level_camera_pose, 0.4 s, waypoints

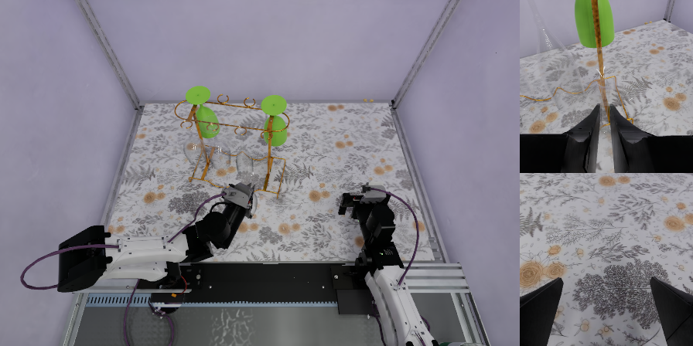R 324 849 412, 1 23 97, 100 -5 0, 90. L -26 727 384, 43 -6 90, 90 6 -42, 9. Camera 941, 0 86 51, 100 0 0
R581712353501523597600495500090 L494682346543494590590506458009

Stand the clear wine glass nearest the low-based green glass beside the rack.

L493689348541488590591501459000
